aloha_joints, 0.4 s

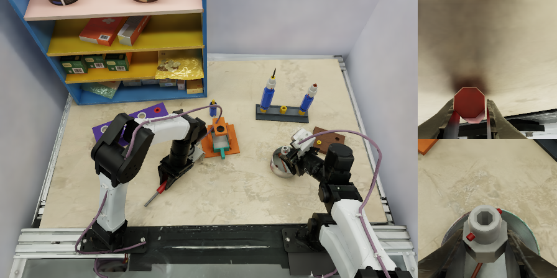R joints -3 39 13 -1 -36 -29, 249 -228 107, 74 56 -38, 65 -74 18, 28. L joints -39 116 72 -66 0 3, 184 160 15, -28 21 -94, -66 -75 3, 19. Camera -165 22 949, 49 0 -87, -1 -100 0
[-0.685, 2.026, 1.255, -1.153, -0.003, 0.057, 0.22, -0.050, 0.688, 0.234, -0.025, -0.632, -0.500, 0.33]

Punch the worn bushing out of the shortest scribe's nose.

[-0.692, 2.061, 1.249, -1.177, -0.025, 0.032, 0.00, -0.050, 0.688, 0.234, -0.025, -0.632, -0.500, 0.00]
